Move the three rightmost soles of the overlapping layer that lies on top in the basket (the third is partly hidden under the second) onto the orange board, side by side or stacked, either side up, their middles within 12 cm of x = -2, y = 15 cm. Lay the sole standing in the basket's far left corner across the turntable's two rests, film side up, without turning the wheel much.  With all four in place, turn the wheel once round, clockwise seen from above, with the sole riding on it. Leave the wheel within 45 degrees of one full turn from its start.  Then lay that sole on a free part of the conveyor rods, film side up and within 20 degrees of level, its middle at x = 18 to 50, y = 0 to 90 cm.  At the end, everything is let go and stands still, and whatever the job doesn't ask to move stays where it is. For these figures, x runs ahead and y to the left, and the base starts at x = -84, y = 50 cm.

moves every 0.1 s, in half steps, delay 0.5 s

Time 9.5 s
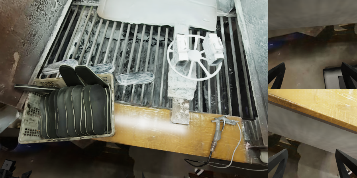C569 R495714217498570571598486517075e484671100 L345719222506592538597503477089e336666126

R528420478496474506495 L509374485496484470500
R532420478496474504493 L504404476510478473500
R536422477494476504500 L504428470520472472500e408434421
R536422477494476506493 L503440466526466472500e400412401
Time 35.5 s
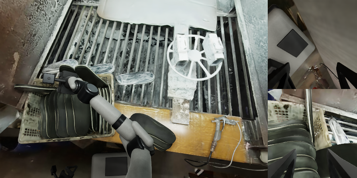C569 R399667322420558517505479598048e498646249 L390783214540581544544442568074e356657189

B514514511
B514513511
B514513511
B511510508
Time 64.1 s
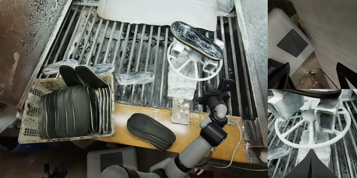C569 R574655316502541591600508494000e518669218 L379783219537581546540442571074e347657191

R540480539502482498500
R537484512502486498500
R513490509500490500500
R497494510500490502500
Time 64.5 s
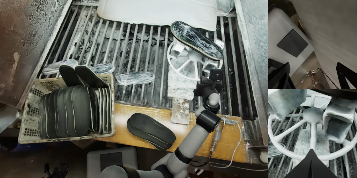C569 R573661329501544590600502498000e521665222 L379783219537581546540442571074e347657191

R503494508500492502500
R505492509502492500500
R503492508502490500500
R501492508500490502500
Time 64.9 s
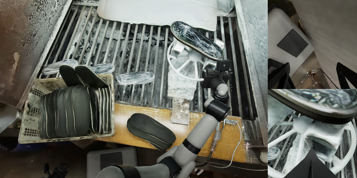C569 R581660337497544590600500504000e526657228 L379783219537581546540442571074e347657191

R503492508500490502500
R503490510502490500500
R503492508502492500500
R501494508500492502500
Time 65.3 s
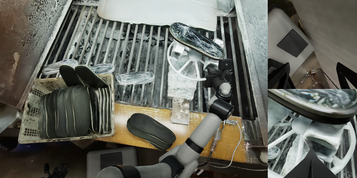C569 R583660337493544590600500508000e527654230 L379783219537581546540442571074e347657191

R503494510500490502500
R505490511502490500500
R505488511502492500500
R516486480
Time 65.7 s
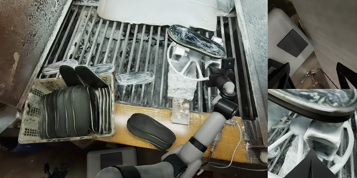C569 R585660338490543589599500512000e529650231 L379783219537581546540442571074e347657191

R530484449
R528486409500502500500
R508494390498506500500
R468500410502514516514
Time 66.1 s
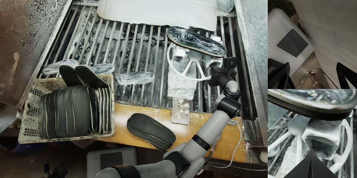C569 R587660340486544589599500515000e530647232 L379783219537581546540442571074e347657191

R439506435504522535507
R441498472513526552512
R465484490518530560506
R471476505522532563514
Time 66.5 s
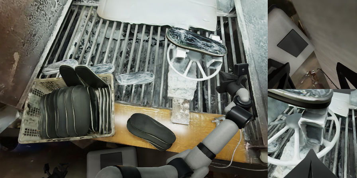C569 R593655327488542590599499514000e531650227 L379783219537581546539442571074e347657191

R469466509524530561510
R469468509526530563514
R467470511526528563510
R465470512526528563514
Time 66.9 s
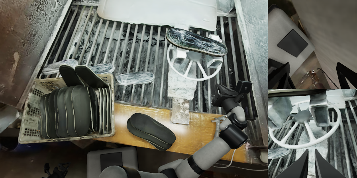C569 R586656313496534594595531492014e521663222 L379783219537581546540442571074e347657192

R465466512524528563510
R464464514524528563514
R464460516526528561509
R464460518526528561514
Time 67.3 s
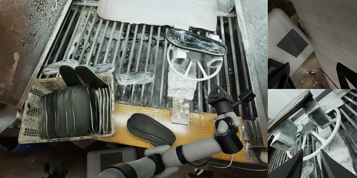C569 R583652312507522597573566480029e509662236 L379783219537581546540442571074e347657192

R464460520526528561510
R476462520517514534505
R486464521509500507500
R499484506
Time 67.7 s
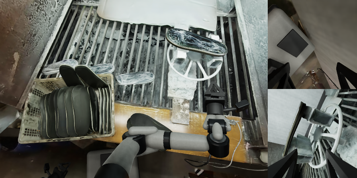C569 R578649311523515596530593479047e492647255 L379783219537581546540442571074e347657192

R502496500
R502496500
R502494500
R502494500
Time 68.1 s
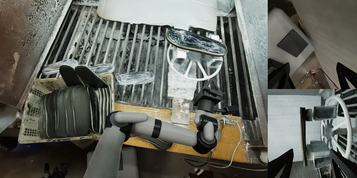C569 R573645313533512593496599488058e482624265 L379783219537581546540442571074e347657192

R502494500
R500496502
R500496502
R500496502
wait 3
R480492538506500499500
R462488576512498497500
R445486607516494498500
R451484607514494497500
R480486592510496497500
R501488583506498499500
R521488569
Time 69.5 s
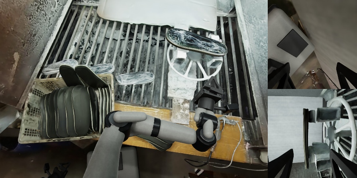C569 R571644319535509593497600492058e480623265 L379783219537581546540442571074e347657192

R526486559
R525488551
R520492544
R520492540
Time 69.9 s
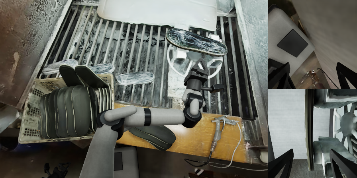C569 R565644338532502595498600498058e476621266 L379783219537581546540442571074e347657192

R518492540
R514492522498500498460
R508494505498500498460
R506498499498502500460
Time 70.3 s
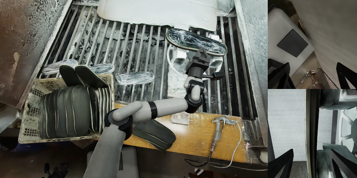C569 R569642350532501595498600500058e483620266 L379783219537581546540442571074e347657192

R504498498500502500478
R502494500500500500484
R500494500500500498484
R502494500500500498484
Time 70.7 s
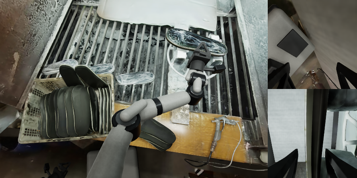C569 R571642357531500595499600500023e489619265 L379783219537581546540442571074e347657192

R500494500
R500496500
R500496500
R500496500
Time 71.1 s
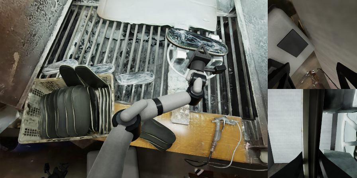C569 R571642356532501595499600499018e489619265 L379783219537581546540442571074e347657192

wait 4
R497466490
R494434477
R468424462500496502490
R439440451498490502490
R405478444491484505490
R386500440487480507490
R380510437485480505490
R382514437485480505490
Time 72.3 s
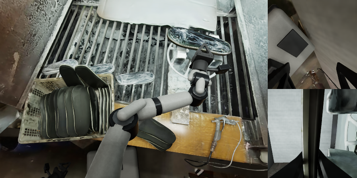C569 R571634352532502595500600498018e485616266 L379783219537581546540442571074e347657192

R387540446477480506490
R393566451471482505490
R406594458465484504490
R415610467461486504490
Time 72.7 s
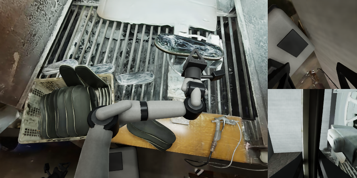C569 R554629339521509597499600491018e470612266 L379783219537581546540442571074e347657192

R430620481461488504490
R441626488463490504490
R462632500466494502490
R477636512468496503490
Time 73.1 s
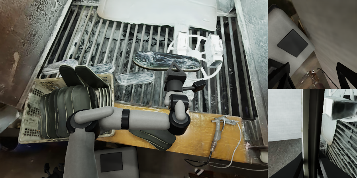C569 R532637327509525597498597475018e456614263 L379783219537581546540442571074e347657192

R486636523474498503490
R499632526476502501490
R509630525478502500490
R509628525480502500490
